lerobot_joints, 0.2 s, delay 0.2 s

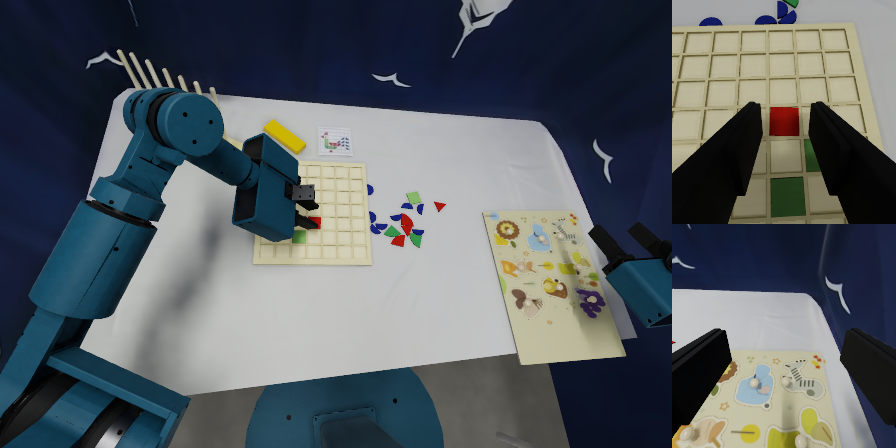R joints 69 -90 76 116 -31 -30 -152, 378 -429 129, 93 -2 -37, -2 -100 -1, 72. L joints -114 -100 118 -82 -37 91 61, 483 85 42, -9 -59 -80, -99 13 1, 31. Camera 255 131 583, 35 -16 -92, -12 -99 12
{"right_j1.pos": 68.5, "right_j2.pos": -89.9, "right_j3.pos": 76.4, "right_j4.pos": 116.3, "right_j5.pos": -30.7, "right_j6.pos": -30.0, "right_j7.pos": -151.8, "right_grip.pos": 100, "left_j1.pos": -113.8, "left_j2.pos": -99.6, "left_j3.pos": 118.5, "left_j4.pos": -81.7, "left_j5.pos": -37.1, "left_j6.pos": 90.8, "left_j7.pos": 61.2, "left_grip.pos": 42}

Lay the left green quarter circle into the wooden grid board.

{"right_j1.pos": 68.5, "right_j2.pos": -89.9, "right_j3.pos": 76.4, "right_j4.pos": 116.3, "right_j5.pos": -30.7, "right_j6.pos": -30.0, "right_j7.pos": -151.8, "right_grip.pos": 100, "left_j1.pos": -122.2, "left_j2.pos": -106.2, "left_j3.pos": 130.0, "left_j4.pos": -61.6, "left_j5.pos": -45.4, "left_j6.pos": 81.9, "left_j7.pos": 68.8, "left_grip.pos": 43}
